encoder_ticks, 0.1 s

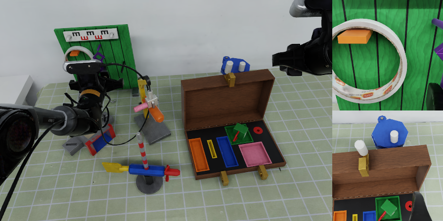R joints 20 81 -73 -17 43 25, 394 -208 285, 69 8 -72, 6 -100 -5, 38. L joints -10 124 -66 -16 -49 7, 576 242 148, 99 1 -12, 1 -100 -2, 16. Camera 18 34 588, 66 3 -75, -1 -100 -5
2278,2975,1214,1858,2543,2336,38,1934,3457,1295,1871,1490,2129,16

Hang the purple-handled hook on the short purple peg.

2278,2975,1214,1858,2543,2336,38,1936,3463,1273,1863,1483,2120,0
